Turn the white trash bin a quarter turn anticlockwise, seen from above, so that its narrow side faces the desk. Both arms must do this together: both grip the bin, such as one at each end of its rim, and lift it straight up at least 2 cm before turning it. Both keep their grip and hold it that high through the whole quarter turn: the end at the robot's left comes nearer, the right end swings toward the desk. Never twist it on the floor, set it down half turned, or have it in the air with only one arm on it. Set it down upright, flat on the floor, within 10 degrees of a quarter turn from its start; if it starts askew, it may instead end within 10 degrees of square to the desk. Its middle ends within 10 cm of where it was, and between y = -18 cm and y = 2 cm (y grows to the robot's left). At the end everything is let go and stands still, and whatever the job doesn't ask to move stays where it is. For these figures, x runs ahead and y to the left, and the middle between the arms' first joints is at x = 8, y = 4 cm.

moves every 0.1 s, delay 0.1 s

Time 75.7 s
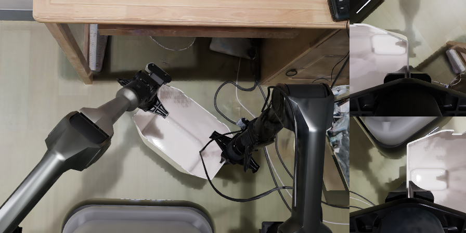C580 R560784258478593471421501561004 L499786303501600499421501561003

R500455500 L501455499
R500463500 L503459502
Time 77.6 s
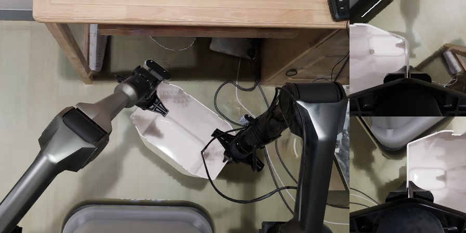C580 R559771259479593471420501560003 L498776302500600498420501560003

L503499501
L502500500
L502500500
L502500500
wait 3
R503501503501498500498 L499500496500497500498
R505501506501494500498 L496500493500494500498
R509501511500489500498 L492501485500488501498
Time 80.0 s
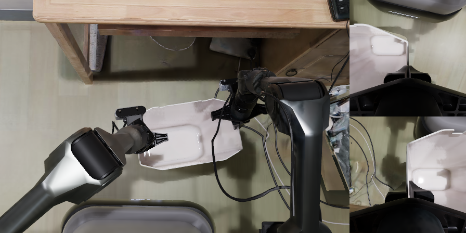C580 R568774285506593464402499481004 L494773269497600499402497481003

R486494529500475499496 L502507469499475502498
R483493529500475499496 L505507470499475502498
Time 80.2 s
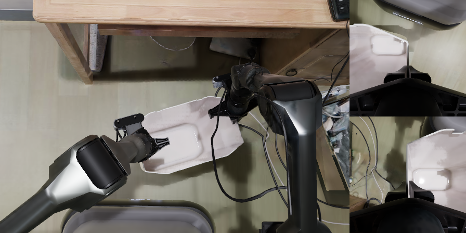C580 R566774290510593465405499468005 L496772264496600499405496469003

R481492529500475499496 L506507471499474502498
R479491528500474499496 L508506472499474502499
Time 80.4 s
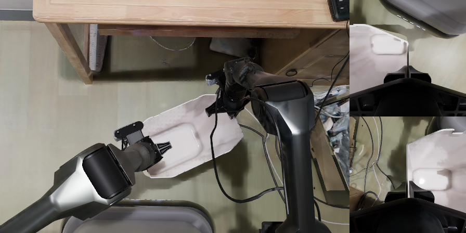C580 R565775293514593467410498456005 L498772259496600499410495457003

R478490526500476499496 L508506474499476502499
R482490520501482500496 L503506483499482502499
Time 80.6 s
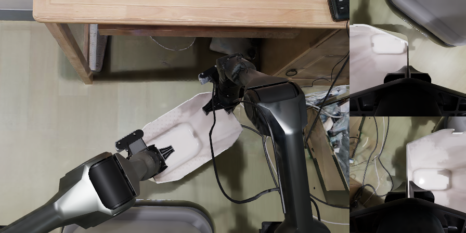C580 R563775296517593468415498448005 L500772256496600499415496448003

R482489518501484500496 L503506488499484502499
R482488519502485500496 L503506492499485502499
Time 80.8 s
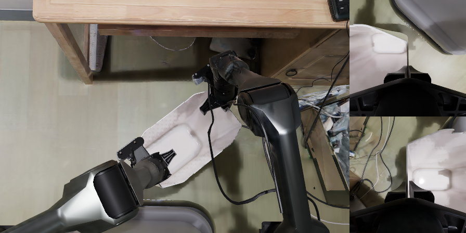C580 R560776299521593469421497438005 L503772251496600498421496438003

R482487520502485500496 L503507493499485502499
R483488518502486500496 L502507494499486502499
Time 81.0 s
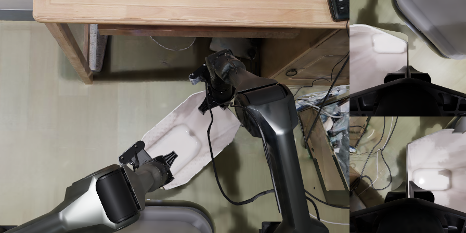C580 R559776300522593470424497435005 L504772250496600498424495435003

R485488516502489500496 L499508498499489502499
R486488515502490500496 L498509499499491502499
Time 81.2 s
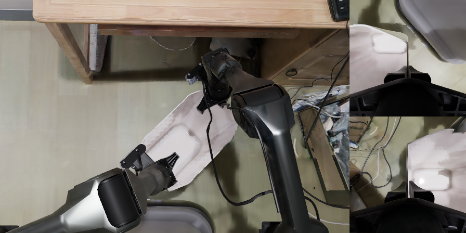C580 R558776301524593471429496429005 L506772247495600498429495430003

R485488515503490500496 L498509500499491502499
R485488515503490500496 L499509499499490502499
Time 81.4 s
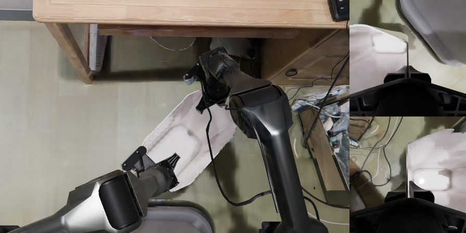C580 R557776302525593472431496427005 L507772247495600497431495427003

R483488516503489500496 L499509499499490502499
R484488516503490500496 L497509501499491502499
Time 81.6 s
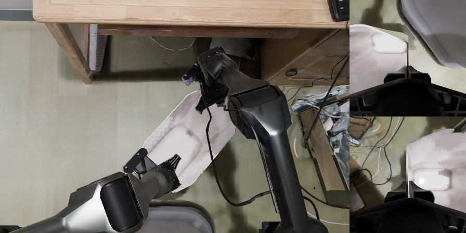C580 R556776302526593472434496425005 L508772245496600497434495425003

R486487514503493500496 L495509504500493502499
R488487513503494500496 L493509505500495502499
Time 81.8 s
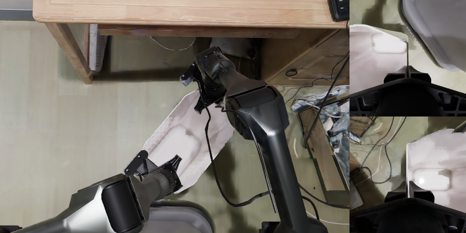C580 R555776303526593473436496423005 L509772245496600497436495423003

R490487513503495500496 L492509506500495502499
R490487512503496500496 L492509507500496502499
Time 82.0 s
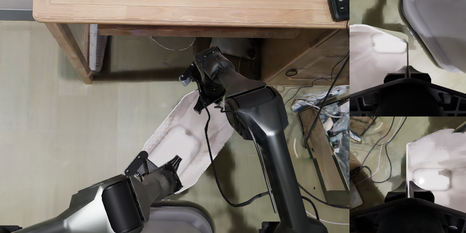C580 R555776303527593473437496423005 L509772244496600497437495423003

R490487512503496500496 L492509507500496502499
R491488511503496500496 L492508506500497502499
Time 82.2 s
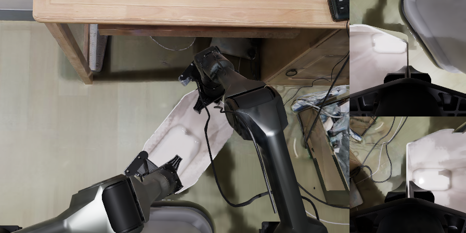C580 R555776304527593474437496422005 L509772245496600497437495422003

R492489508502497500496 L492507505500498502499
R494491506 L492506504
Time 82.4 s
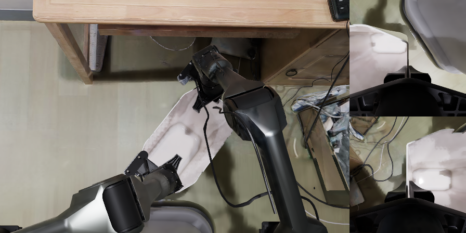C580 R554775305528593475438498421005 L509772245496600497438495421003

R497493504 L494505502
R499495502 L496503501
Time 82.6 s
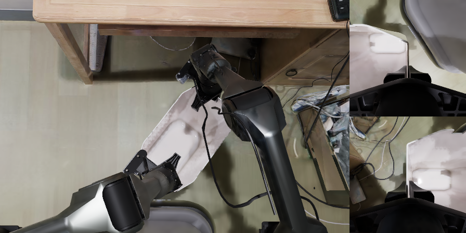C580 R553775306528593476439498421005 L509773246495600497439495421003

R500497500 L497502499
L497501499
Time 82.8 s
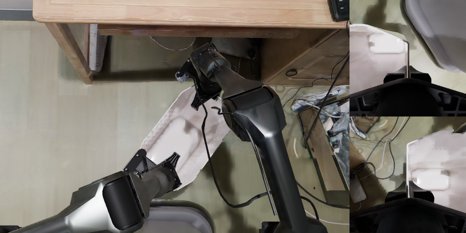C580 R553774306528593477439499421004 L508773246495600497439495421003

L497501499
L498501499
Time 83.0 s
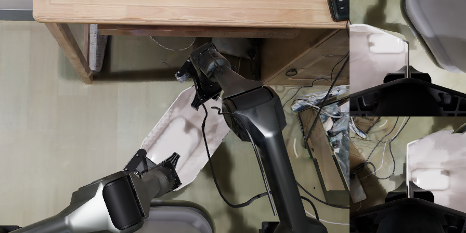C580 R553773306528593477439499421004 L508773246495600497439495421003

L498501499
L498501499
L498501499
L498501499
L498500499
hold
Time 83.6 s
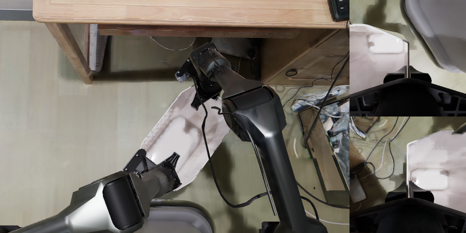C580 R552773306528593477439498421004 L508774246495600497439495421003

hold
R501509499 L499508499
R501517499 L499515499
R501517499 L499513500
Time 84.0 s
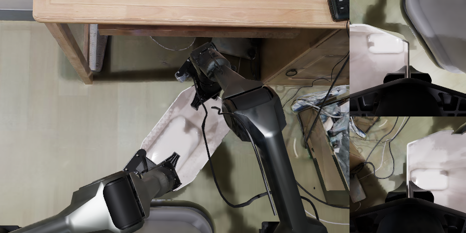C580 R552774306528593477439498421004 L508775246495600497439495421003

R501519499 L498514499
R501519499 L499514499
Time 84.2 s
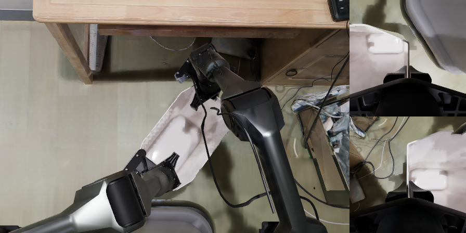C580 R552776306528593476439498421003 L508777246495600497439495421003

R502519499 L499514499
R502517498 L499512499
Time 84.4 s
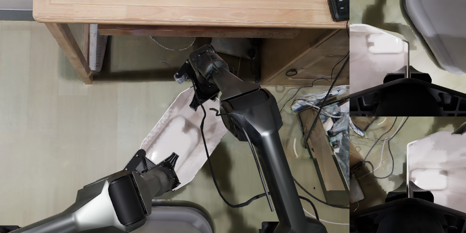C580 R552779306527593476439498421003 L508780246495600497439495421003

R503514498 L500509499
R503513498 L499508499
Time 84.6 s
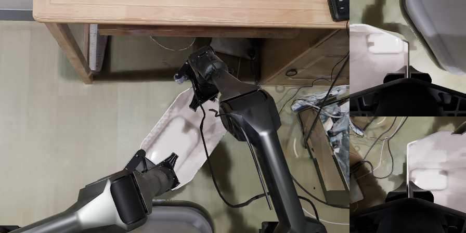C580 R552780306527593476439498421003 L508781246495600497439495421003

R503513497 L498508498
R503514497 L498509498
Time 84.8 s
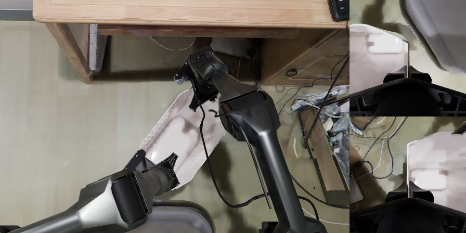C580 R552782306527593476439498421003 L508783246495600497439495421003

R503513497 L498508498
R503511497 L498505498
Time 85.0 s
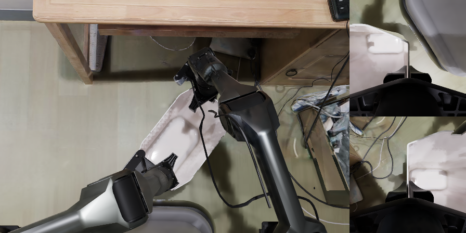C580 R552783306527593476439498421003 L507784246495600497439495421003

R503508498 L498503498
R503507498 L498501498
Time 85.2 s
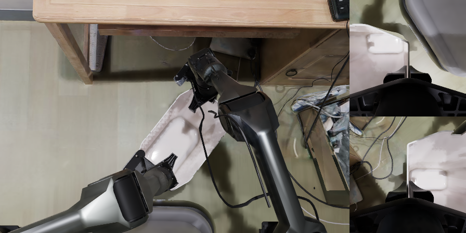C580 R552783306527593476439498421003 L507785246495600498438495421003

R502507498 L499501498
R502506498 L499500498
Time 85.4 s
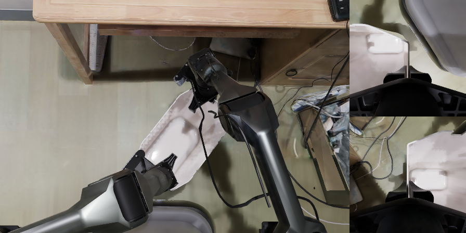C580 R552784306527593476438498421003 L507785246495600497438495422003

R503505499 L499500498
R502505499 L499500498
R502505499 L499500498
R502504499
R502504499
R502504499
R502504499
R502504499
R502503499
R502503500
R502503500
R501503500
R501503500
R502503500
R501503499
R501502499
R502502499
R501502499500500500528 L498499500500500501528
R501501499500500500528 L498499499500500501528
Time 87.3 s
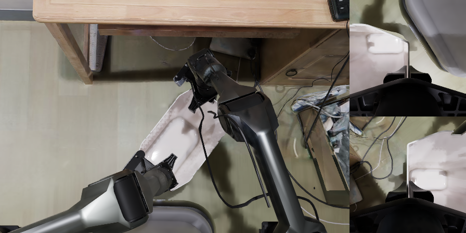C580 R552784306528593477439498420008 L507785246495600497438495422008

R499494499499501501538 L498495500500498501539
R498484499498503500522 L495494501499497501522
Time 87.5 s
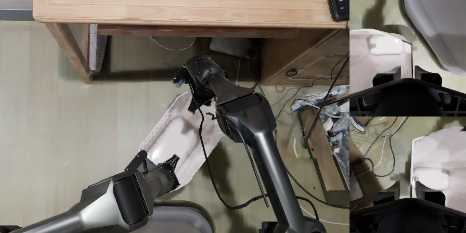C580 R551786306528594480442500419034 L509783246496600498436495423035

R494470502498503500530 L494481501499497501530
R489455507498503501521 L495470501500497501521
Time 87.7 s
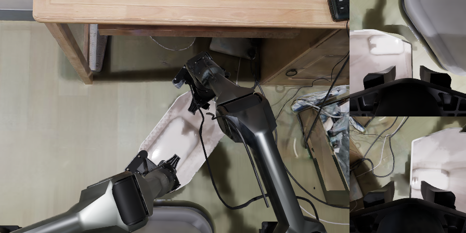C580 R552785306528594479442500419055 L509781246496600498436495423055

R498444494495504500524 L485465501499496502525
R508440478492506499516 L475465501498494503516
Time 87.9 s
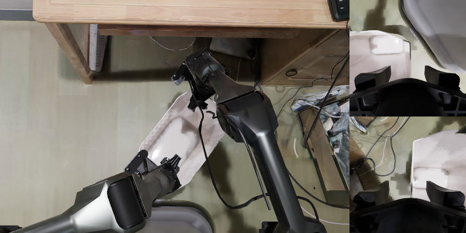C580 R551779308529594480442500419074 L509775245496600498435495424074

R516446466489507498507 L466469501498493505507
R520452463488508497500 L462473501498492506500
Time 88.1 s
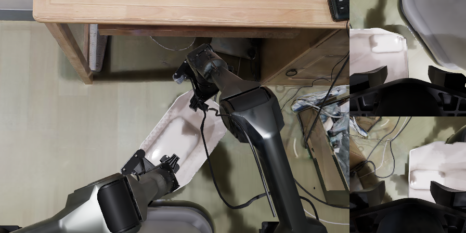C580 R552771305529593477441498419084 L506768245495600497436494423085

R516465472490507498500 L471484501498493504500
R510476479492506499500 L480494501499493503500
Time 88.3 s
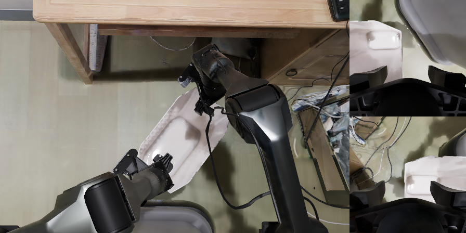C580 R555765300531591472440496420085 L501763245493600496438492422085

R506483484494505499500 L485501502499494503500
R505485485494505499500 L487503501499495503500
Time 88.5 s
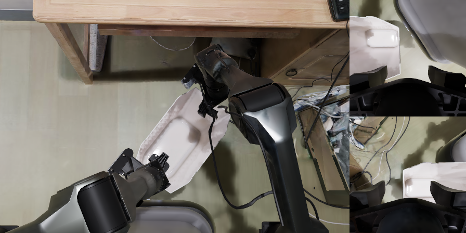C580 R556763298531590470439495421085 L499761245492600496439492421085

R505486485495505499500 L487503501499495502500
R504487488495505500500 L489504501499495502500
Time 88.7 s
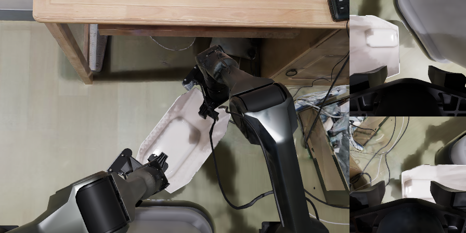C580 R557762297531590469439494421085 L498760245492600495439491421085

R503488490496505500500 L491505502500495502500
R502489493496504500500 L493506502500495502500
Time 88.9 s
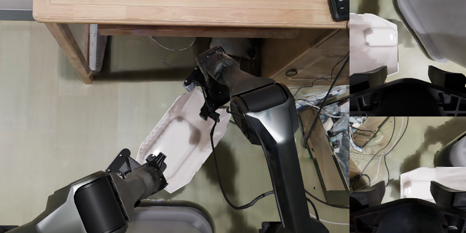C580 R557762296531589468439493421085 L497760245491600495439491421085

R501489493497504500500 L493506502500495502500
R500490494497504500500 L493506502500496502500
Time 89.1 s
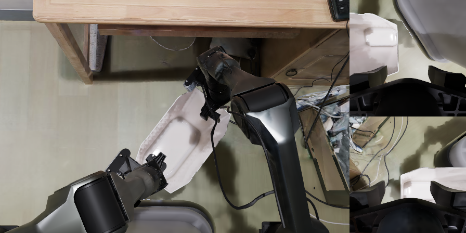C580 R558761296531589468438493421085 L497760245491600495440491421085

R500490494497504500500 L493506501500496502500
R500492494497504500500 L494506501499497501500
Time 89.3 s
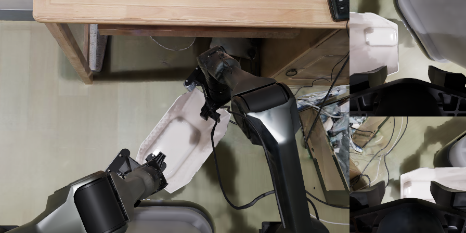C580 R558761296531589468438493422085 L497760245491600495441491420085

R501494494497503500500 L494505501
R501497496 L495505500
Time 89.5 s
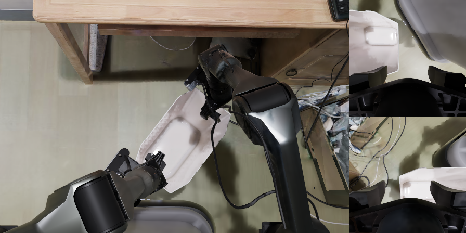C580 R558759295530589466436492423085 L497760246491599495442491419085

R500499498 L497504499
L499502498
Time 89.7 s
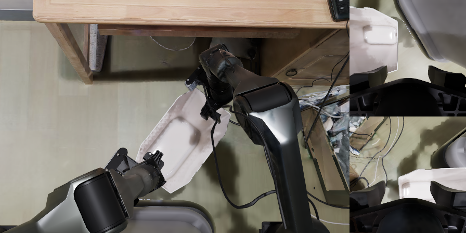C580 R558759294530589465436491424085 L496761246490599495442490419085

hold
hold
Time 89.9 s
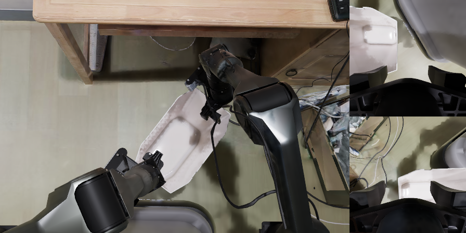C580 R558759294530588464435491424085 L495761246490599495442490419085

hold
hold
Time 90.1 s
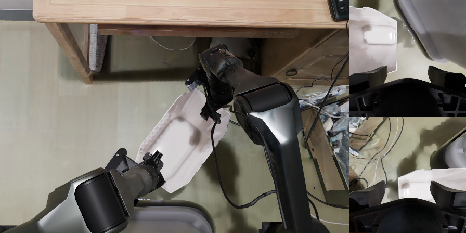C580 R558759294530588464435491424085 L495761246490599495442490419085

hold
hold
